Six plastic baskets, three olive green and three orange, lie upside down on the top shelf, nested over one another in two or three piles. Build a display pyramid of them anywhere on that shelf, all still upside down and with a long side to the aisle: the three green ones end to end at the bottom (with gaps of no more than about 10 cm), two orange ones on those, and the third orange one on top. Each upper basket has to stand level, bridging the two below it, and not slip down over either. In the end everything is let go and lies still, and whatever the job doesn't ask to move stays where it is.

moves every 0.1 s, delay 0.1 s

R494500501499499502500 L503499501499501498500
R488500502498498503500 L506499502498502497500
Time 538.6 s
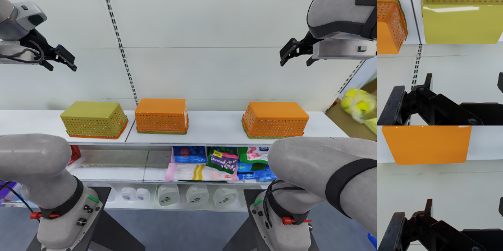C544 R597563386502586551400500503088e582526236 L384568391501588547400500504088e395524242

R474500505496496507500 L514498505496504493500
R462499507494494511500 L521497508493506489500
R454498510492493514500 L527496511491508486500
R451497512491494515500 L529494514490509486500
R452498513490495515500 L529495515490509486500
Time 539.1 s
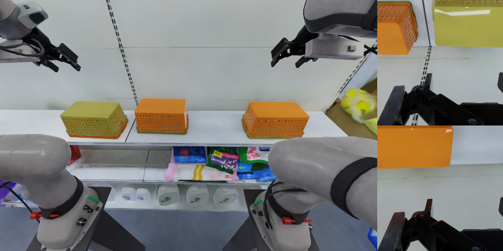C544 R585564388489588546401490496088e586523239 L389568392513590542401510508088e392520246

R452499514490496515500 L528497516490508486500
R452501515490496514500 L528499515490507486500
R451502515490497514500 L528501515490507487500
R453503514491497513500 L527501514491507488500
R454504514491498513500 L527502514492506488500
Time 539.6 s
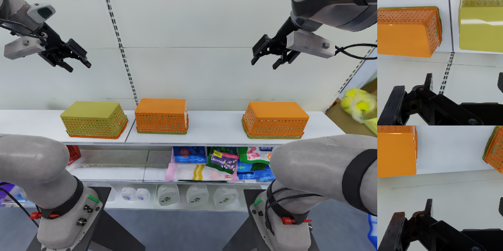C544 R568567392473589535404474491088e593515249 L399570397529591531404527512088e385512257

R454506515491498513500 L527504514492506488500
R456506515492499512500 L526504512492505489500
R455508517493500512500 L525506512492505489500
R454510518493500511500 L526508513492505490500
R456511517493500510500 L525508513493504490500
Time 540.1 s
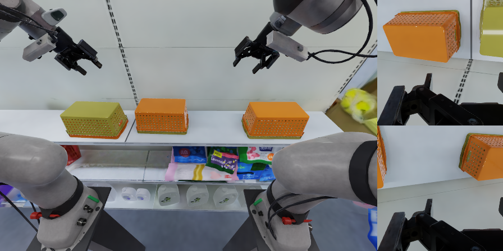C544 R551572395460588526408461491088e595509260 L407575401541588522409540513088e382507267

R456512518493501510500 L525511513493504491500
R456514518493501509500 L525512514493504491500
R458514518494501509500 L524512514494504492500
R458516518494501508500 L523514515494503493500
R457517518494501508500 L523516516495503493500
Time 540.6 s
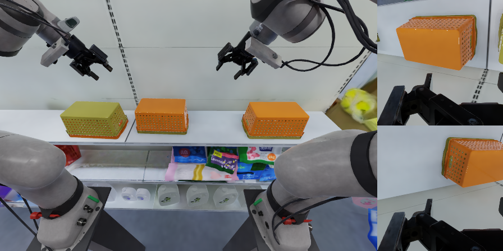C544 R536579399451585518413452493088e595503272 L415581404550586512413549511088e381503278

R459517518495501507500 L523516517496502493500
R459519519495501506500 L523518517496502494500
R459521519496500506500 L522520518496502495500
R460522519496500506500 L522520517497502495500
R460524519496499505500 L522521518497501496500
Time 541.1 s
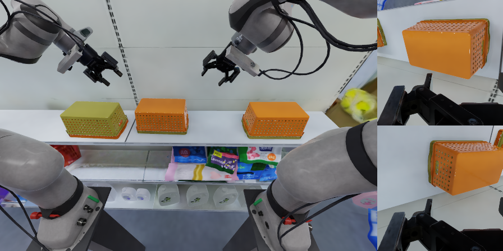C544 R521588403446583513416445498088e591500286 L423590407556583505417555509088e383500289

R460525519497499505500 L522523518498501496500
R461525519497499504500 L521523517498501496500
R461526519498500504500 L521524517498501496500
R461527519498500503500 L520525517498501497500
R461527519498500503500 L520526517498501498500
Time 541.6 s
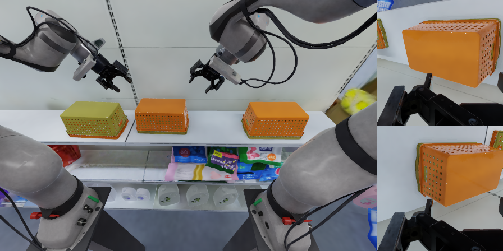C544 R508599407442581509418442501088e584499300 L430600410559581501419558507088e386499300

R461528518 L520527517
R463527518499499502500 L519526516499501498500
R466524516 L518523515
R470520515 L515519514
R478512513 L511511512
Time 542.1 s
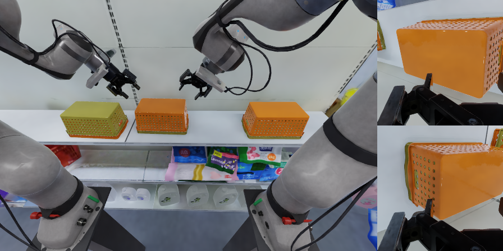C544 R497610410442581505419442502088e575500311 L436611413559580498420559506088e390499310

R482508511501500502500 L510508511
R484506510 L509506510
R485505509 L509505509501501499500
R485505508 L509505509
R486505507 L509505509
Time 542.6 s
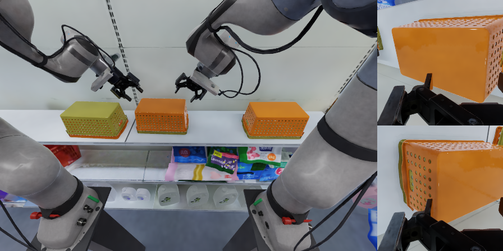C544 R493614412442581505419442502088e571501316 L438614414559581497420559506088e393499314

R486504507501500502500 L509505509
R489502507 L508503508
R489502507501499501500 L508503508
R489503507 L508502508
R490501506 L507501508
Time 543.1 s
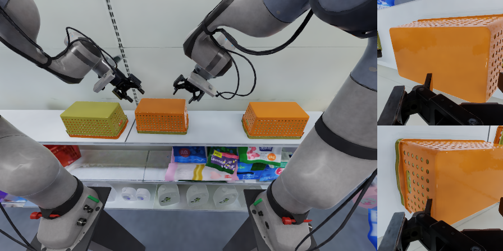C544 R491616412442581504419442503088e569502318 L439616415559580497420559506088e394500316

R492500505 L506500507
R493499505 L506499507
R494498505 L506498507
R494497505 L506498507
R494497505 L505499506
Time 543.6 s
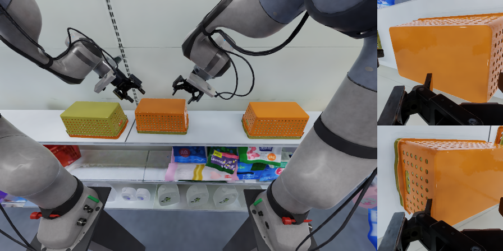C544 R490617413442581504419442502088e568503319 L440616415560580497420560507088e394500317

R495498504 L503500504
R496500503 L501500502
R498501502
hold
hold
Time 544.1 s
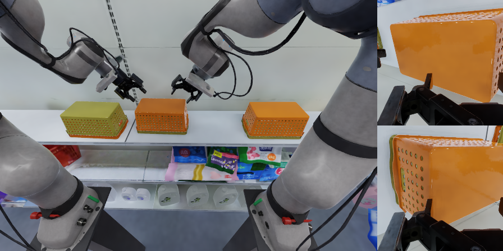C544 R488617414441581505419441501088e567503320 L441617417560580498420560507088e395500318

hold
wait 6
R505506498500499504500 L498507498500500497500
R508514497500499507500 L497514496500500493500
R508528495499499506500 L498529494499501494500
R506541493498499503500 L499542491498501497500
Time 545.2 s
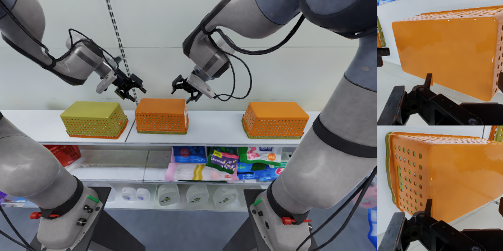C544 R489619414436577506423436501088e566504321 L440618417564577500423563508088e396500320

R499542492 L504544491
R493540493 L507541493
R489527496 L510529495
R487514500 L513516496
R486504502 L515507497
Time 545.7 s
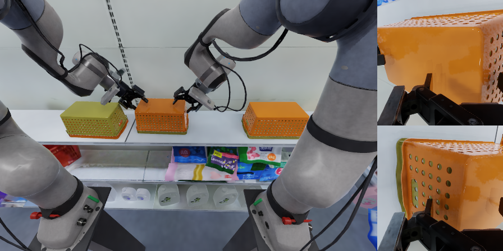C544 R487632412436577504423436501088e562507327 L443632415564576498424564507088e400503327

R486499503 L515501498
R486498500 L515500497
R486500498 L515500495
R485501497 L514500494
R483501495 L517500491
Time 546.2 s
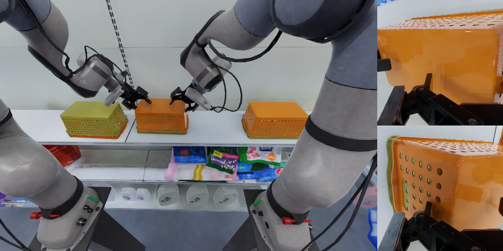C544 R485631412436577505423436500088e561507328 L445632415564577499423564508088e401503327

R480501493 L520500489
R477500492 L523499487
R474500490 L520499484
R471500488497499501500 L517499481
R464499483497499502500 L510498477497499498500
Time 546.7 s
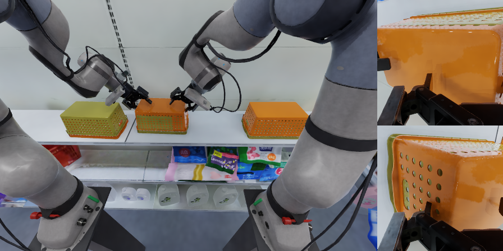C544 R484632413437577507422437499088e560507327 L445632416563578500423563508088e401503327

R458499479497498502500 L503498472497499498500
R451498475496497502500 L496497467497499498500
R447498473496497502500 L492497463497499498500
R449498475496497502500 L495497463497500498500
R453498478496498503500 L499497464497502498500
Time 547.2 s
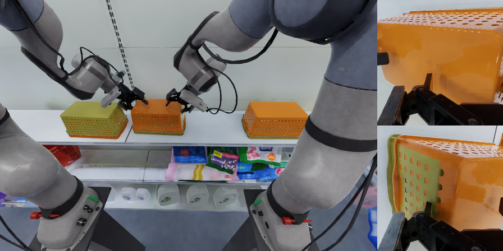C544 R478631409438578506422438497089e559507327 L439632413563578503422563505088e399502324

R465499484495498503500 L502496470497503498500
R475499489495499503500 L504497475497504498500
R482499493495499503500 L504497479497504498500
R487500495495499502500 L501497482497504498500
R492500496495499502500 L497497483497504498500
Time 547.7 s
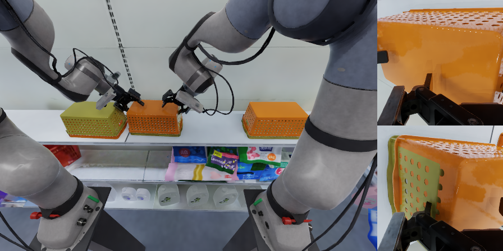C544 R475631407437578505422437497089e558508326 L436632411563578504422563504088e397501322

R495500497496499502500 L494497484497504498500
R498500498496500502500 L493497485497504499500
R502501498497500501500 L491498486497504499500
R505501498497500501500 L489498488497503499500
R508501498 L488498489498503499500
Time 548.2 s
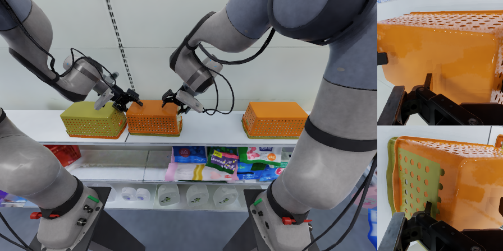C544 R475631407436577504423436497088e558508327 L434632410564577502423564504088e396501322

R510501498 L488498489498503500500
R509501497 L491498489498503500500
R507501495 L494497489498503500500
R505501494 L497497489498503500500
R505501494 L497497489498503499500
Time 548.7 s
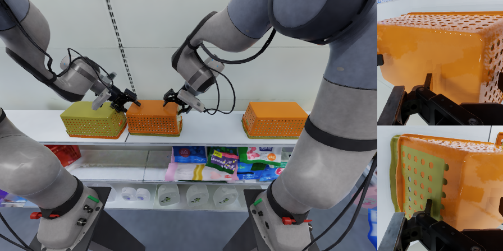C544 R476631408436577504423436498088e559508327 L432632410564577502423564504088e396501322

R504500494 L497497489498503499500
R504500494 L497497490498503499500
R504500495 L497497492
R504499496 L499497494
R503498497 L500497496
R501498497 L501496497
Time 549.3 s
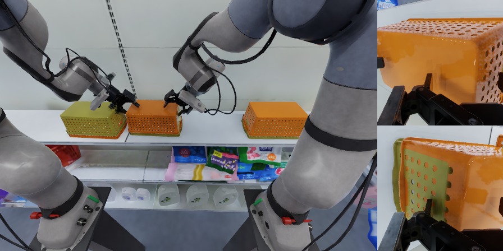C544 R477632407435576502424435499088e559508327 L431632408564577499424564505088e395501322

R501497497 L501497498
R500497498 L501498498
R500497498 L501499498
R500497498
R501499499
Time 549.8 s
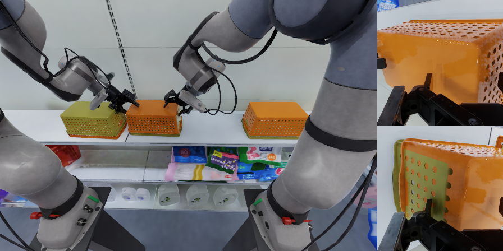C544 R477631407435576502424435499088e559507327 L431631407565576499424565506088e395501321

hold
hold
hold
hold
hold
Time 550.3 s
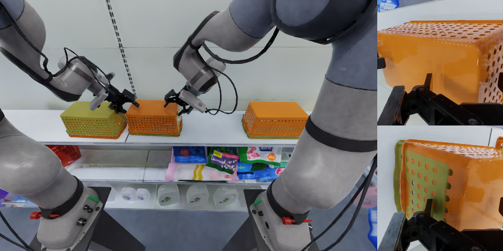C544 R478631406436576502424436498088e560507326 L431631407565576499424565505088e394500320

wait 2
R499495501 L500495502
R499489501 L499489503
R499475502 L498475504
R498462503 L498463505
R494453503 L495453505
R490449502 L492449505501500499500
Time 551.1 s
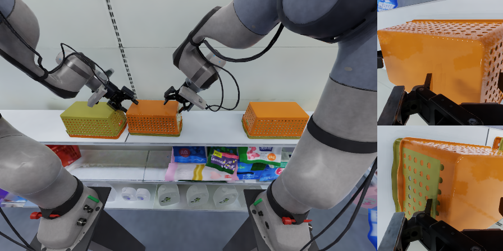C544 R478624407437577502423437497088e562505324 L430624408563578499423563505088e392500315

R477458501499502500500 L479457503
R465469501 L468467502500501500500
R457480502499502499500 L462477502
R451491503499502499500 L458486502499501501500
R448498506499503498500 L457492503
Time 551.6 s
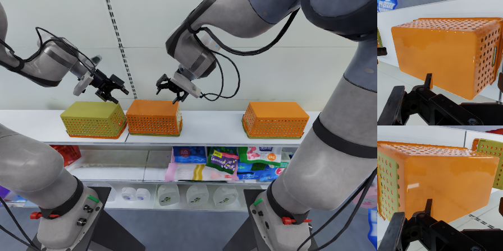C544 R468610405437578502422437497088e563504319 L419612408562578501422562505088e387499306

R445504510500503498500 L457496503499502501500
R442508512500504498500 L455497504500503501500
R440510513500504498500 L454499504500504501500
R440510513500503498500 L453500505500504501500
R440509513500503498500 L452502506500504501500
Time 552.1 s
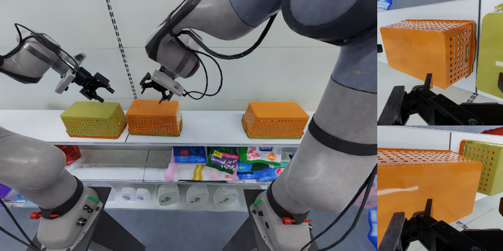C544 R451609404440580503420440499088e556507322 L402610408560580501420560504088e385499306

R440508513500503499500 L451504507500504501500
R440508512500504499500 L451506508499505502500
R439508512500504499500 L450507508499505502500
R439508511499504499500 L450507509499505502500
R439508512499503499500 L449508509499505502500
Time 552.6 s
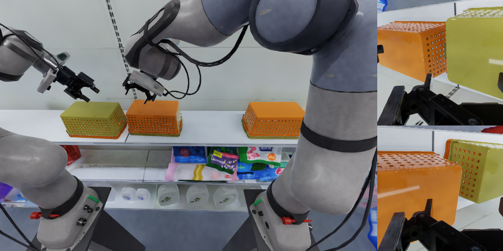C544 R433610404443582503418443500088e547513326 L384610408559581501419559506088e384499308

R440509513500503499500 L449508508498505503500
R440510512 L448508508498505503500
R441511511499503499500 L449508508498505503500
R444512510499502499500 L451509508499505502500
R449513510 L456510507499505502500
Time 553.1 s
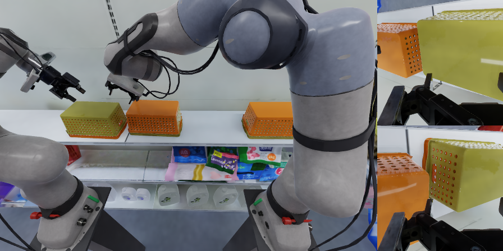C544 R415610404444583505417444501088e536521329 L367611408557582501418556506088e384500315

R455513510499502499500 L463511507498505502500
R467512510 L474509507498504501500
R472513510 L479510507498504501500
R476513508 L482510506499505501500
R478513507 L483510506499505500500
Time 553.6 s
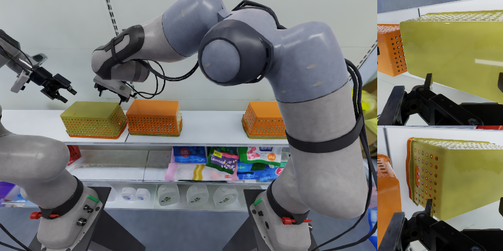C544 R404612405445584505416445501088e529528331 L357613408555584500417555507088e383502322

R480513506 L484510505499504500500
R481513506 L484510506499504500500
R481513506498502499500 L485509506500504500500
R484512506 L488508507500504500500
R484512506 L489508507500504499500
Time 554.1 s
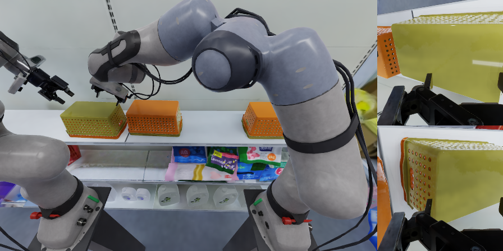C544 R400614405446584505416446502088e526531332 L353614408554584499416554507088e383503325

R484513506 L490508507500503499500
R487512506 L492507507500503499500
R489511505 L493506507500503499500
R491510505 L495505508500503499500
R492509505 L496505508500503499500
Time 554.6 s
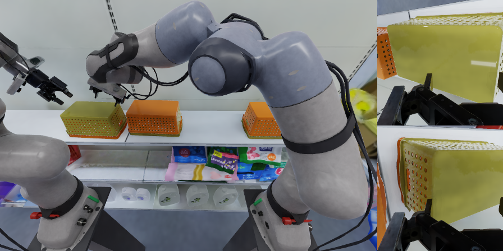C544 R399614405446584505416446502088e525534332 L352615408554584499416553507088e383503326

R492509505 L496505508500503499500
R492509505 L496505507500503499500
R492508505 L497505507
R494506504 L498505506
R496503502 L500504504
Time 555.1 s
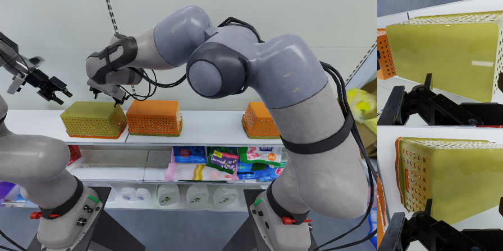C544 R397617406446584505416446503088e524536333 L351616409554584497416554509088e383504329

L501502502
R501497500 L502499501
R502497499 L502497499
R502498499 L502497499
R503499499 L502497499
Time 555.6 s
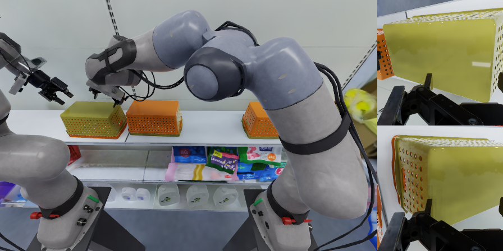C544 R396617406446584505416446503088e523537333 L350617410554584497416554509088e383505331

R503499499 L502498499
R503499499 L502498499
R503499498 L502498499
R503499498 L502498499
R503499498 L502498499
R504507497 L503506497
R505516497 L504514495
R503527496500499500500 L506527494501499499500
R499535496 L507537495
R493536498 L506541496
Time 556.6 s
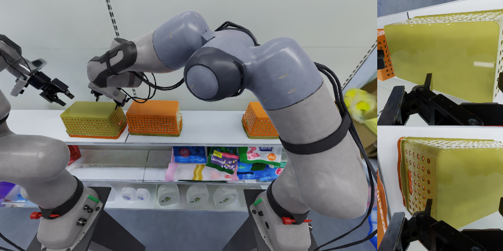C544 R398622405448585504415448504088e522538334 L352620409556583498418556509088e383505332

R489535499502498503500 L505542497
R487525502502498503500 L503533499
R487515503502498503500 L501524501
R484506504502498503500 L503516501
R480501505502498504500 L505512501
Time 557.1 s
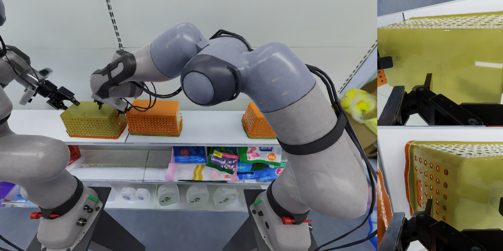C544 R397631404449586504414448505088e521541334 L356628407557582498418556509088e384506333

R477501503502498503500 L508511499
R476503500501498503500 L510510497
R476505499 L512508495
R477506499 L513507494
R478506499 L515505492
